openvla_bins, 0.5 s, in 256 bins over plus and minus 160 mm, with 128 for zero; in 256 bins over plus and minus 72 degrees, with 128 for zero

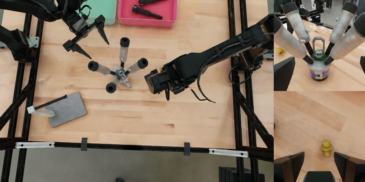R 102 -82 835, -19 -17 97, 89 -44 10, 51. L -144 -155 783, 64 75 12, -74 66 -13, 79. Camera 884, 0 -20 -98

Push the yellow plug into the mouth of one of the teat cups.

151 129 141 106 127 116 168 128 128 128 128 128 128 254
